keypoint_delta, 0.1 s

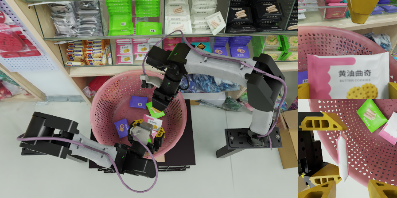R 25 843 273, -32 78 -53, 40 62 67, 32. L -7 898 217, 43 28 86, 90 -12 -41, 72. Camera 979, -2 94 34, 100 2 0

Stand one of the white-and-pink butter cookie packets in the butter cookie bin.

R497498500500497498496494490 L500500500496501502504499498
